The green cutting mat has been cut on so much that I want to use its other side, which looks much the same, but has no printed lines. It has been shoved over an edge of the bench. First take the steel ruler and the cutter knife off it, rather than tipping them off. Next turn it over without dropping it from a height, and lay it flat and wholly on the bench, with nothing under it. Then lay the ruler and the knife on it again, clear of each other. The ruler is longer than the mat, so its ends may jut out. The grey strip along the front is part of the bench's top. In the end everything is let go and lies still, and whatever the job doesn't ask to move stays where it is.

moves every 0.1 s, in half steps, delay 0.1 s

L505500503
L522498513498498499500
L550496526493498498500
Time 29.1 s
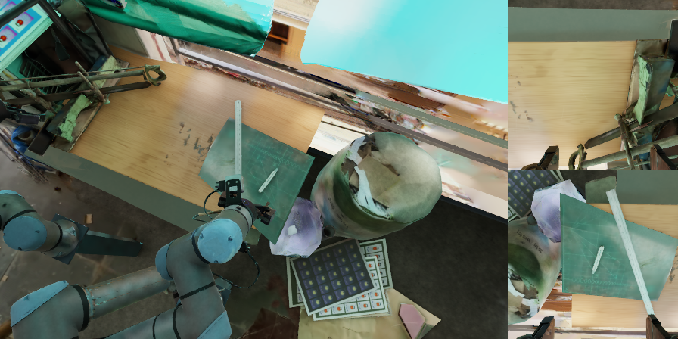C572 R498710298520587546407503537088 L319716370517589541408500539088

L587494545491496496500
L626496561486494495500
L667502575482490495500
L710512586479488493500
L748528591476486494500
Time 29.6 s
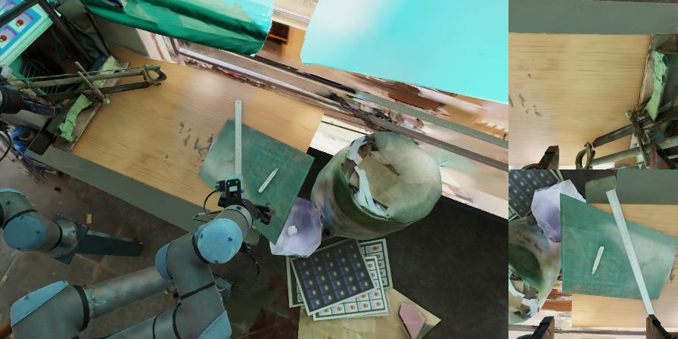C572 R498710298520587546407503537088 L335715378518592536407504535088

L701528570481490497500
L729546567479488497500
L757568561477486498500
L711560547481488499500
L748586543479486499500
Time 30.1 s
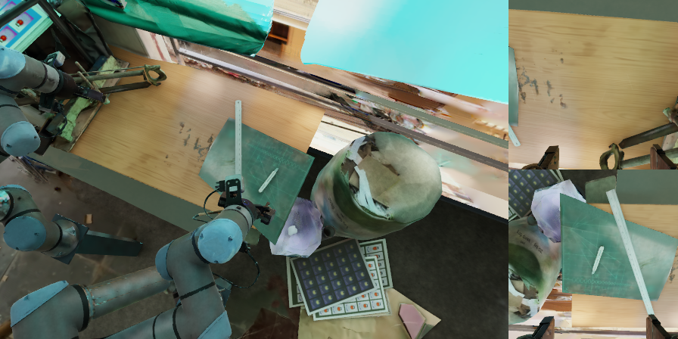C572 R498710298520587546407503537088 L370722389517595526405510528088

L685570527485490500500
L727600522482488503500
L767634509480484503500
L722616502483486505500
L754650488481484505500
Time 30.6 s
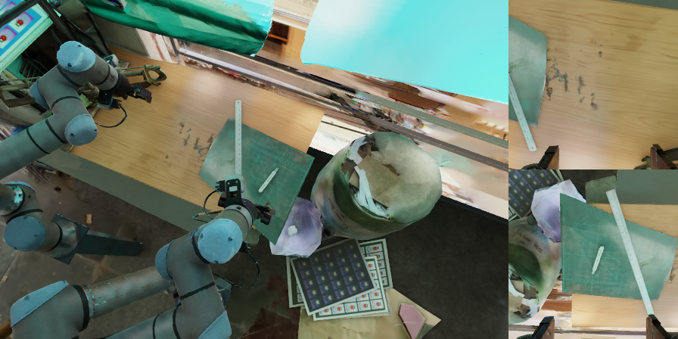C572 R498710298520587546407503537088 L404736393515597518403511521088

L687616485486488504500
L717652468485486506500
L663618473489490505500
L695658456486488508500
L715692436484484509500
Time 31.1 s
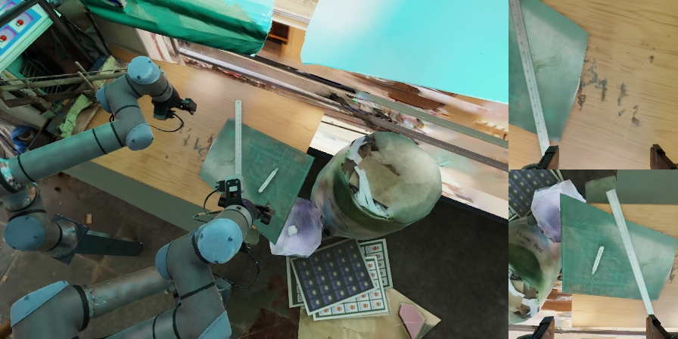C572 R498710298520587546407503537088 L434756390511599511401509513088

L678662444488488508500
L687690425486486510500
L633642441491490506500
L642664427490488509500
L641680416490488509500
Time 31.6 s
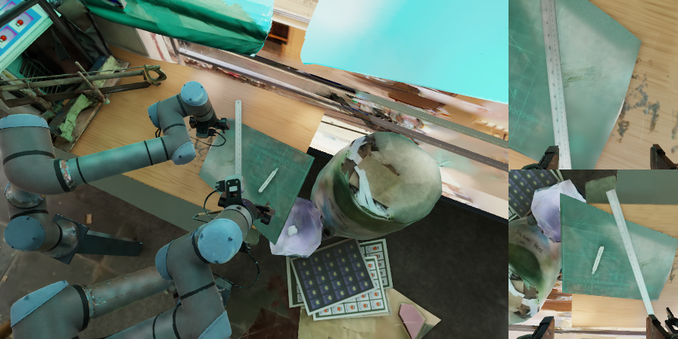C572 R498710298520587546407503537088 L460781380506600505400506506088

L640694406490486511500
L608656423492490508500
L594646425494490508500
L574622437495492505500
L556598448497494505500
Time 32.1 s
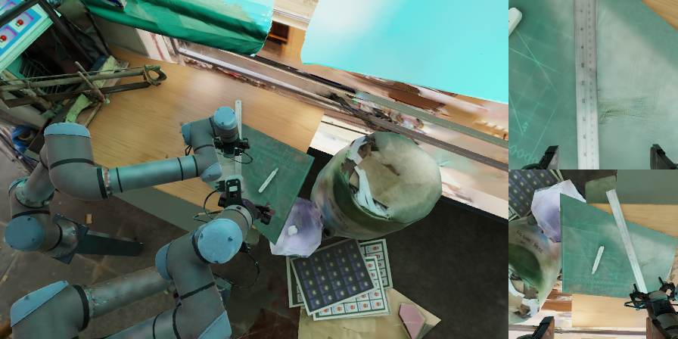C572 R498710298520587546407503537088 L477805369501600501400501500088

L538568463
L523542477
L513524488
L507512494
L505506497
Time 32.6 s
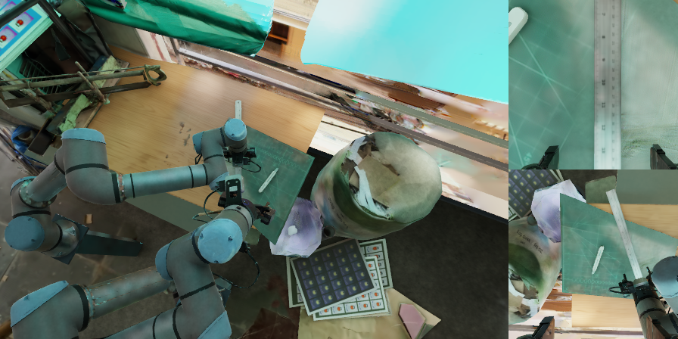C572 R498710298520587546407503537088 L482813364500600500400500498088

L504504499
hold
hold
hold
R505506505
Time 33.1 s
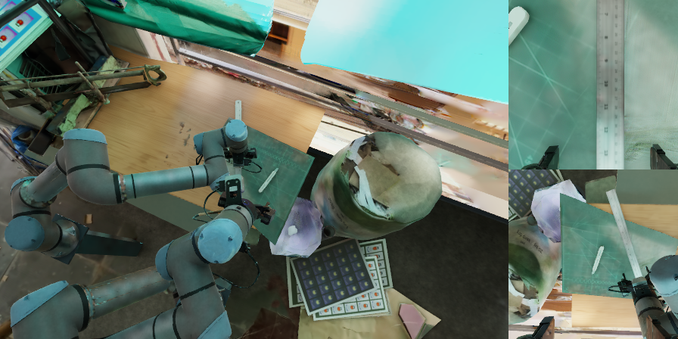C572 R498710298520587546407503537088 L482814364500600500400500498088

R523520515497502505500
R546548531492506510500
R572582553488510518500
R593622576482514524500
R606666600477516529500
R607710620471520531500
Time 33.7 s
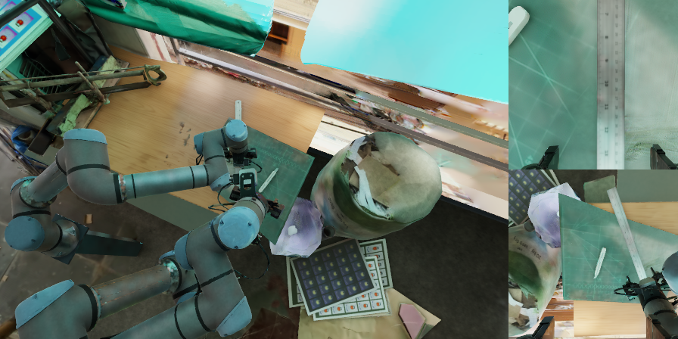C572 R508721305515590540409498541088 L482814364500600500400500498088

R580676598477516523500
R568706608473516524500
R553736612470518520500
R537694590476514517500
R523728593471516516500
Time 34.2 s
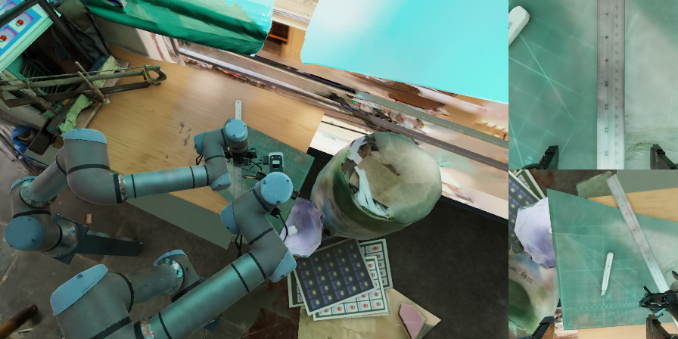C572 R520752321506596526414492550088 L482814364500600500400500498088

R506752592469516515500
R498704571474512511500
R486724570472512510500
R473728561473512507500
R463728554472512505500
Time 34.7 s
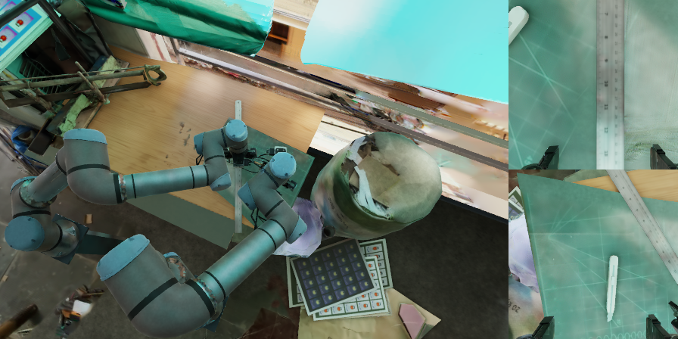C572 R521784333501599512418494557088 L482814364500600500400500498088

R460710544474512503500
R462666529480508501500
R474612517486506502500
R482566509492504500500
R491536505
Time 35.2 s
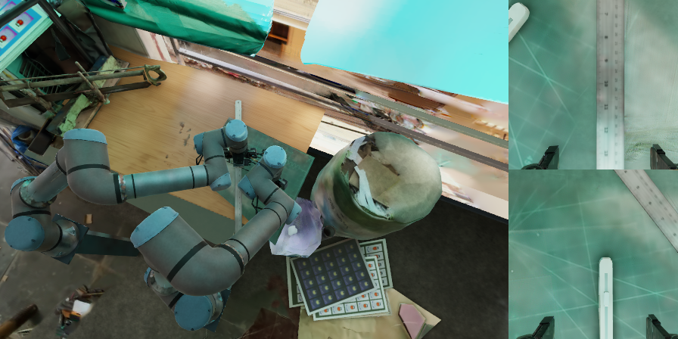C572 R516810338500600501421500561088 L482814364500600500400500498088

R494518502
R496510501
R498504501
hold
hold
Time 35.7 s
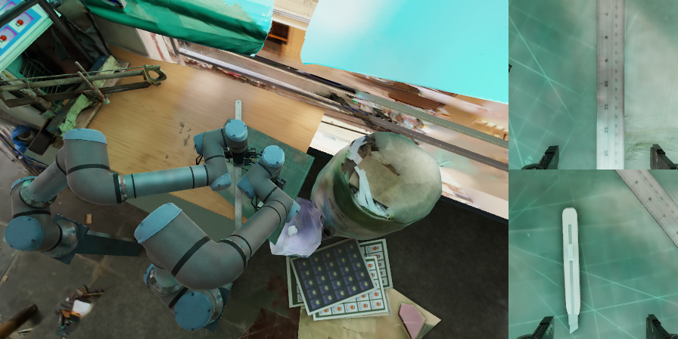C572 R515812339500600500421500562088 L482814364500600500400500498088

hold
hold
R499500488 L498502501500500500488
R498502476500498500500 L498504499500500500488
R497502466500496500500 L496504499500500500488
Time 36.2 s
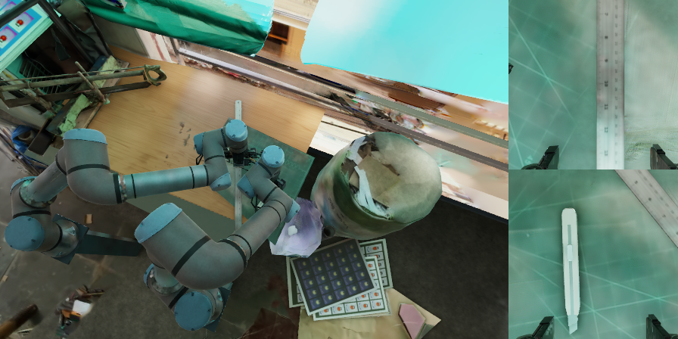C572 R515812338500600499421500561088 L482814364500600500400500498088

R498500461 L496506499
R497500459 L496506499
R499500465502496499500 L498504499
R499500467502496499491 L498504499500500500487
R500500471502496499491 L498504499500498500487
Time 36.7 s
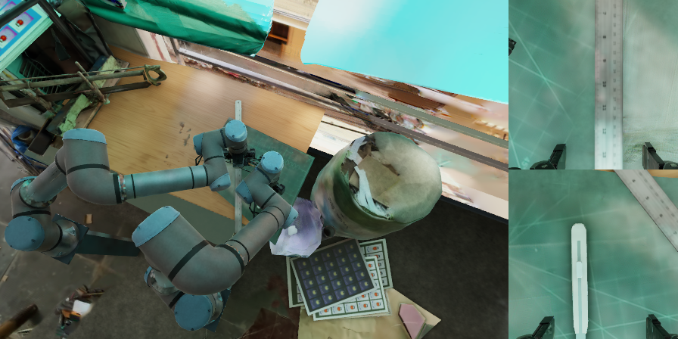C572 R514813333500600499420500560088 L482815364500600500400500498076

R499500471500498500491 L498504499500498500487
R499500473 L498504501
R498500476500498500500 L498504501
R500498477 L498504501
R501498479 L498504501
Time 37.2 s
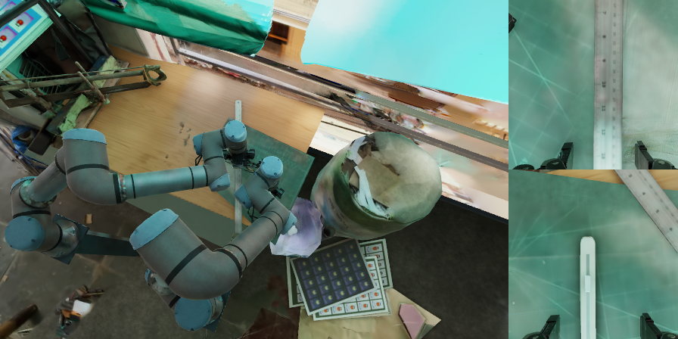C572 R513813329500600499419500559079 L481815364500600500400500497063

R501498481 L498504499
R500498484
R500498485
R500498485
R501498487502498499500 L498502501
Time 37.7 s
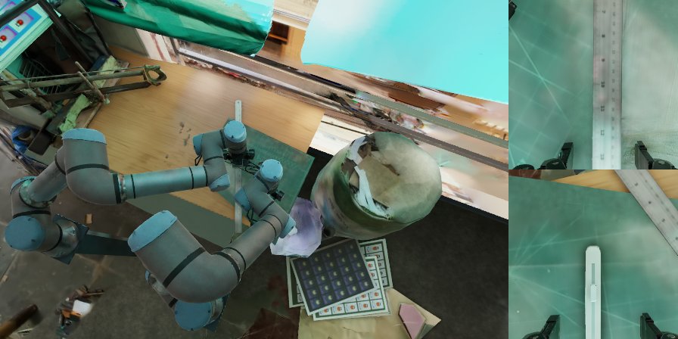C572 R513814326500600499419500558079 L481816364500600500400500497063

R501498487
R502498491
R502500493502498499463 L500502500500500500488
R501500496500500500463 L498502501500500500488
R501502498500500500463 L498502501500500500488
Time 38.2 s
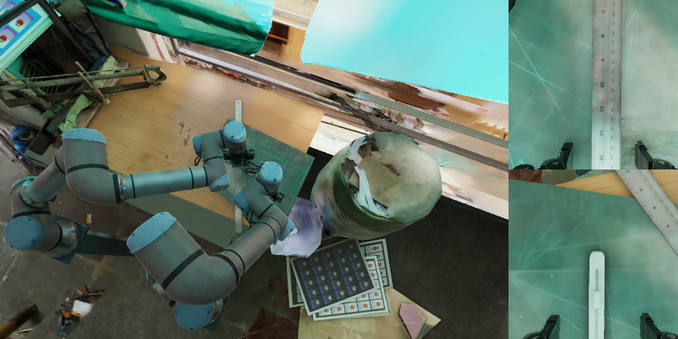C572 R513814325500600500418500557079 L481816364500600500400500497063

R501504498
R501504498500500500477 L498502501
R501506496500500500491 L498502499
R501508496
R501508496 L498504499
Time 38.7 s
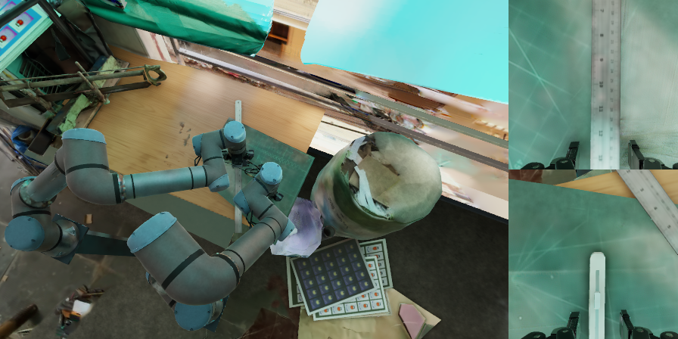C572 R513814324500600500418500557042 L481816364500600500400500497051

R503508495
R503508495
R503506495
R501504498
hold
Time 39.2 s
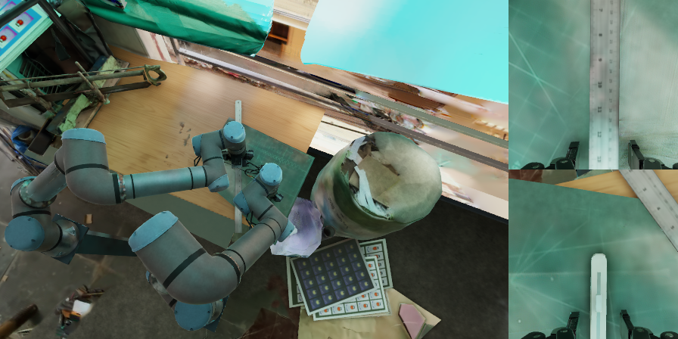C572 R513815324500600500418500557042 L480817364500600500400500497051

hold
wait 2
R502500499500500500460 L500500500500500500460
R500498500500500500460 L500500500500500500460
R500498500500500500460 L500500500500500500460
hold
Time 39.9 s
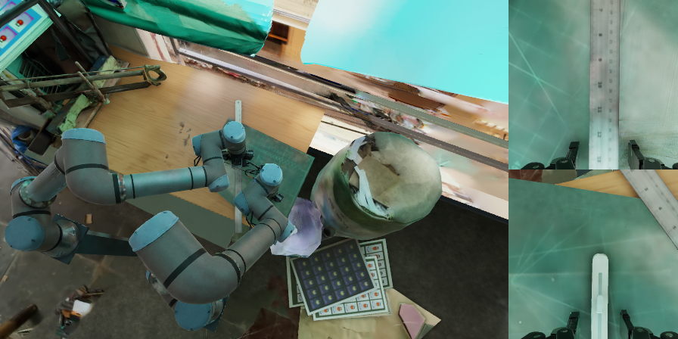C572 R513816324500600500418500557028 L480817364500600500400500497037

R500498500500500500472 L500500500500500500464
R500498500500500500485 L500500500500500500470
R500498500500500500485 L500500500500500500470
R500498500500500500485 L500500500500500500470
R500486500 L500488500
R501474502 L500476500
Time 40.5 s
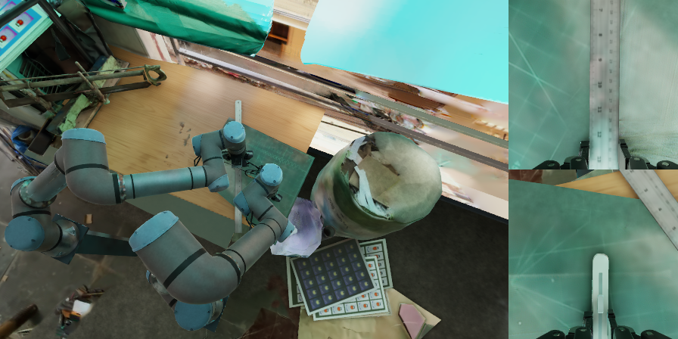C572 R513816323500600499418500557016 L480817364500600500400500497030

R501464502 L500464500
R501458502 L502456499
R501462502 L502460499
R500472500 L502470499
R500482500 L500480500
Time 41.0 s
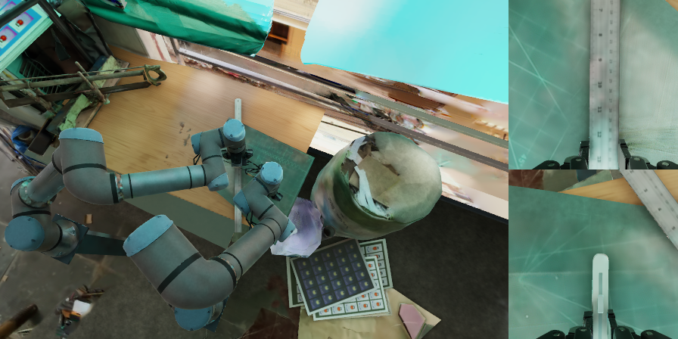C572 R513810324500600500418500557016 L480812364499600500400499497030

R500490500 L500488500
R500496500 L500492500
L502496499
hold
hold
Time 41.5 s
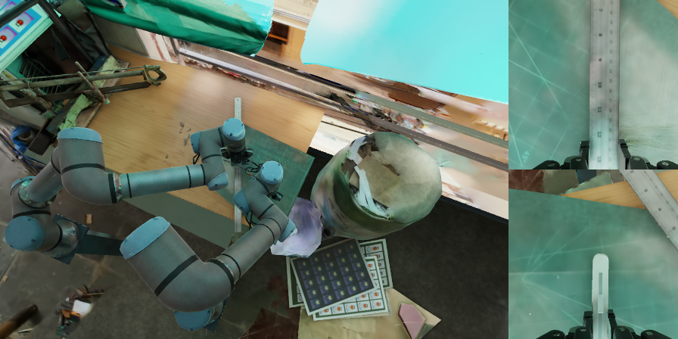C572 R513809323500600500418500557016 L480810364500600500400500497030

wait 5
L489502511500502500490
L455502539500506500490
L403504578500512500490
L338502622500520500490
L274504652500526500490
L306504627500522500490
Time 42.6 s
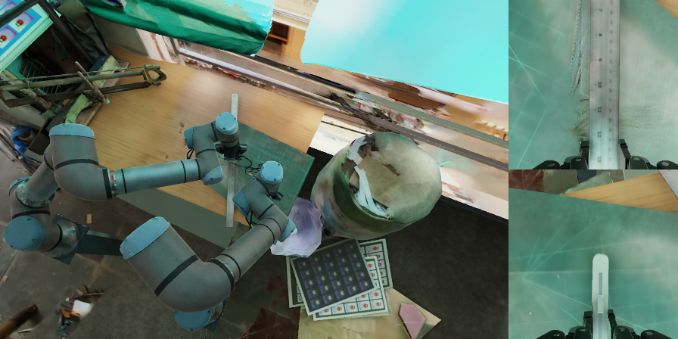C572 R513809324500600500418500557016 L468811374500600500400500503030

L264508630500526500490
L229510623500528500490
L277510595500522500490
L244512588500526500490
L231514570500526500490
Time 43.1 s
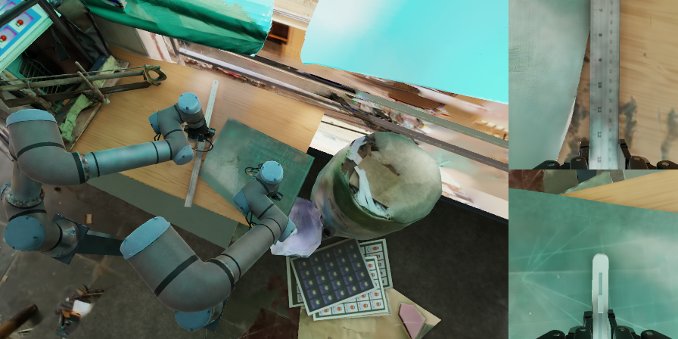C572 R513809324500600500418500557016 L433812392500600500401500516030

L284512550500522500490
L278512537500522500490
L299512523500520500490
L332510516500516500490
L380508509500512500490
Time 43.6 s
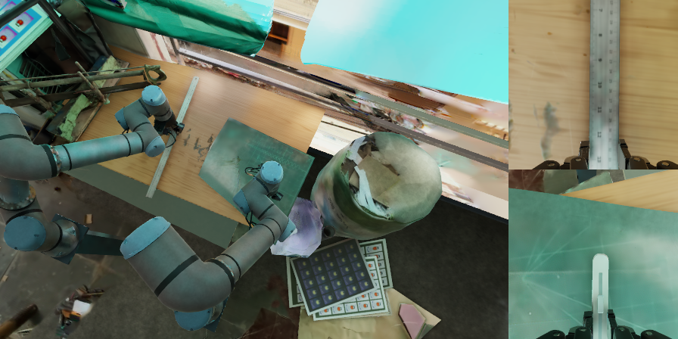C572 R513809324500600500418500557016 L399814399500600500404500528030

L424506504500506500490
L459504503
L480502501
L490500501
L494500502
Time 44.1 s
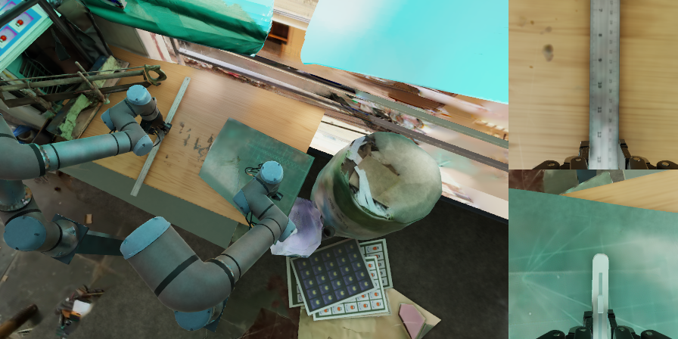C572 R513809324500600500418500557016 L391814399500600500405500530030

L496500501
hold
hold
R494500502500502500490
R477498500500506500490
R448498498500514500490
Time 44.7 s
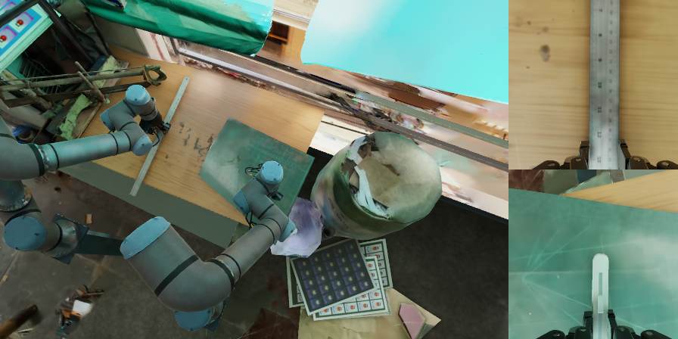C572 R513809323500600500419500558016 L390814399500600500405500530030

R415498492502522499490
R382498486502530499490
R353500477502538499490
R332502469502544499490
R316504456500550500490
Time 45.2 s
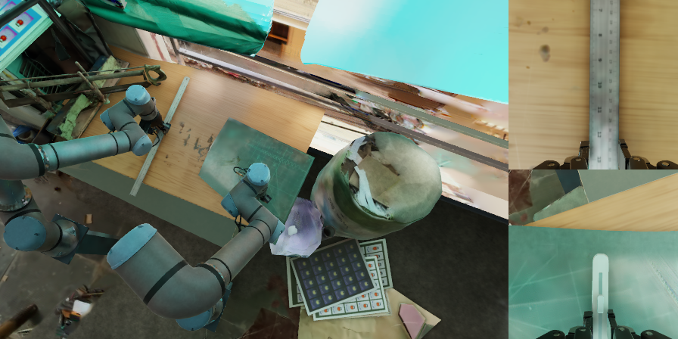C572 R500809322499600500426500567016 L390814399500600500405500530030

R309506444499554498490
R308510434500554500490
R316512425500554500490
R329514420500552500490
R348516419502548499490
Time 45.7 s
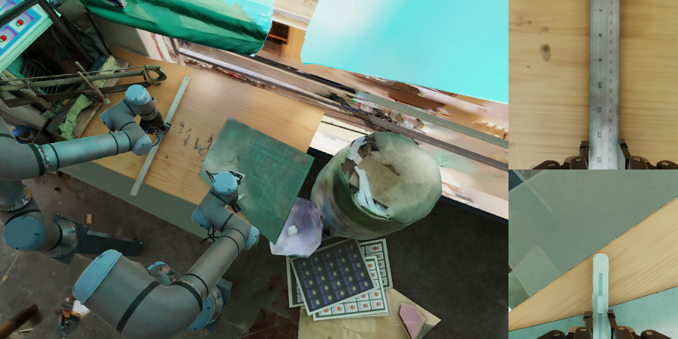C572 R469811312500600499449500586016 L390814399500600500405500530030

R368516424502542499490
R393514434502536499490
R422510450500526500490
R452506467500516500490
R472502481500510500490
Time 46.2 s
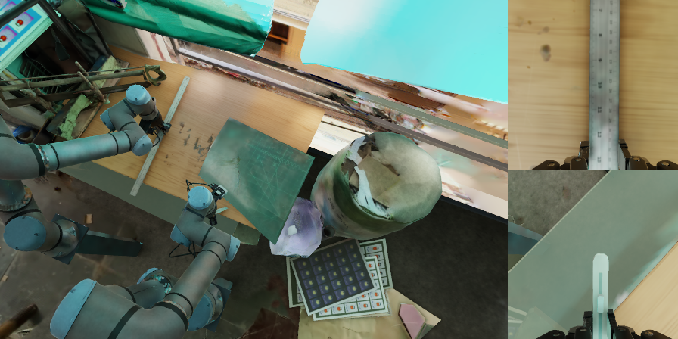C572 R452813302500600500467500594016 L390814399500600500405500530030

R485500492
R493500496
R496500499
hold
hold
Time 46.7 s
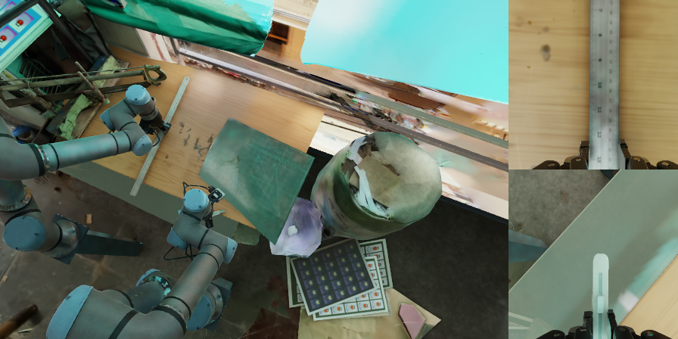C572 R450813301500600500469500595016 L390814399500600500405500530030

R500500500 L500502500
R500502500 L500504500
R500506500 L500506500
R500506500 L500508500
R500508500 L500508500
R500510500 L500508500
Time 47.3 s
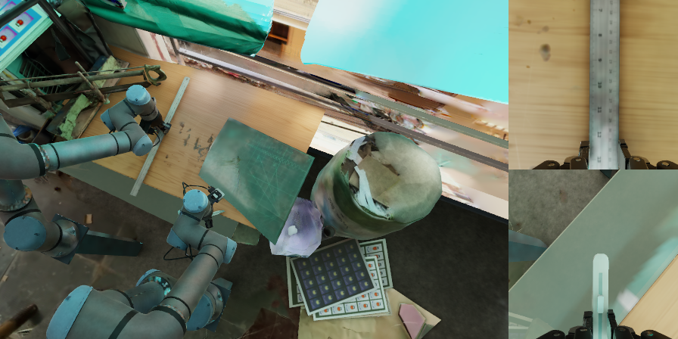C572 R450814301500600500469500595016 L390815399500600500405500530030

R500510500 L500508500
R500510500 L500508500
R500510500 L500508500
R500510500 L500508500
R500510500 L498508501
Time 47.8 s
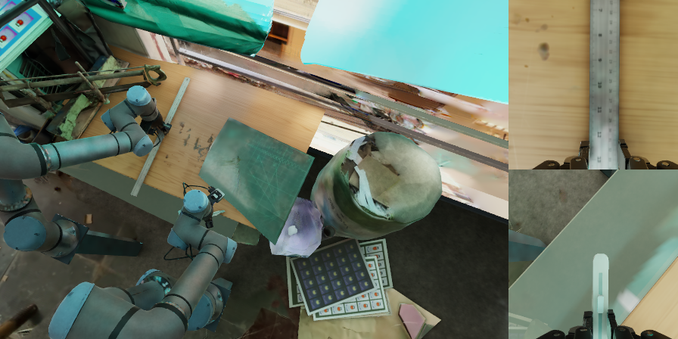C572 R450815301500600500469500595016 L390816399500600500405500530030

R499508498 L498506501
R499506498 L498504499
L500502500
hold
R500502500500500500539 L500500500500500500524
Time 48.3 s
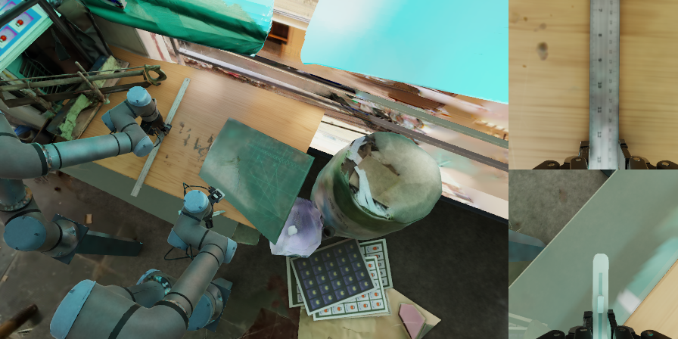C572 R450816301500600500469500595016 L390817399500600500405500530030

R500500500500500500539 L500500500500500500524
R500500500500500500539 L500500500500500500524
R500500500500500500539 L500500500500500500524
R500494500500500500529 L500498500500500500517
R500490500500500500514 L500496500
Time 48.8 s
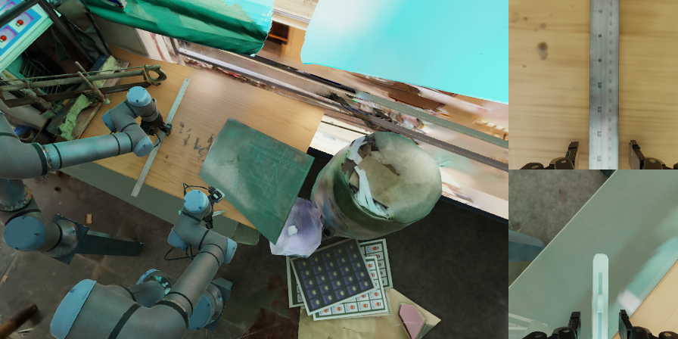C572 R450816301500600500469500595054 L390817399500600500405500530054

R500486500 L500494500
R502484501 L500492500
R502482501 L500492500
R502484501 L500490500
R502484501 L501490502
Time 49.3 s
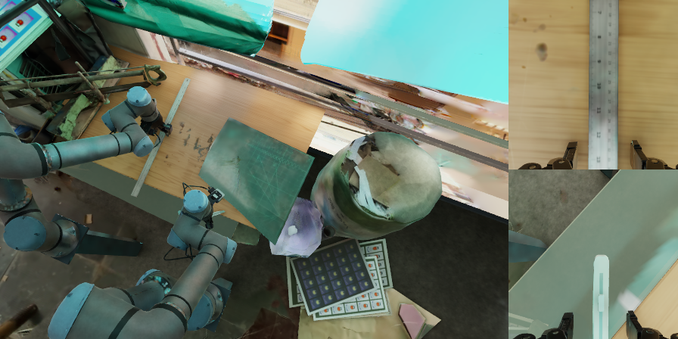C572 R450814301500600500469500595055 L390817399499600500405499530054

R502486501 L502490501
R502486501 L502490501
R501488502 L502490501
R501488504 L502490501
R501488504 L501492502
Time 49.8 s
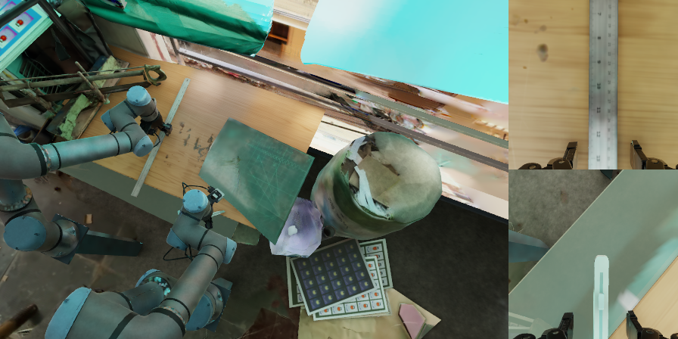C572 R450813301500600500469500595054 L390816399499600500405499530054

R501488504 L501492502
R501488502 L501492502
R501488502 L502492501
R501488502 L502492501
R501488502 L501492502
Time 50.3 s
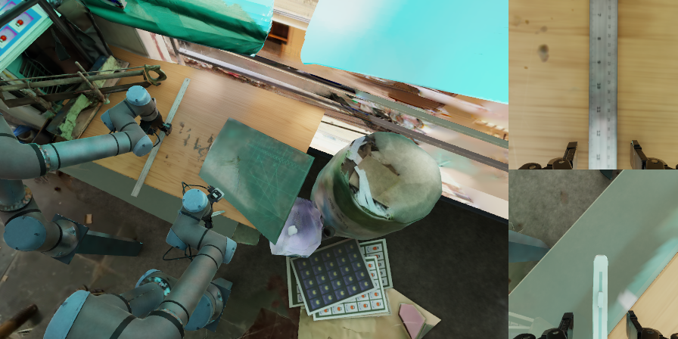C572 R450811301500600500469500595054 L390815399500600500405500530054

R501488502 L500494500
R501490502
R501492502
R502494501
R502496501
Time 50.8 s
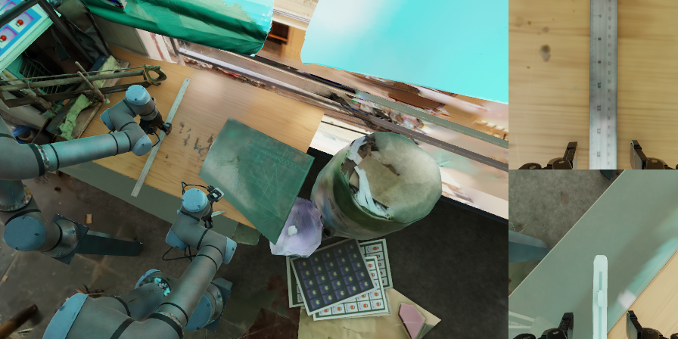C572 R450810301500600500469500595054 L390814399500600500405500530054

hold
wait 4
R503500503
R511498511499496502500
R523496523499492502500
R541494537498486507500
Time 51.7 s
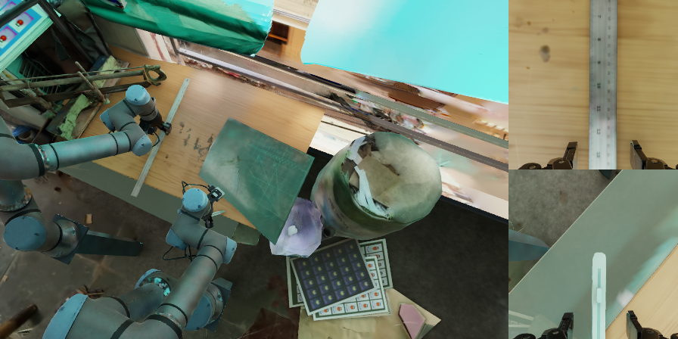C572 R451809302500600500468500595054 L390814399500600500405500530054

R560492552498480509500
R582488567499474511500
R604486578500470515500
R624486585500466516500
R646488587503462518500
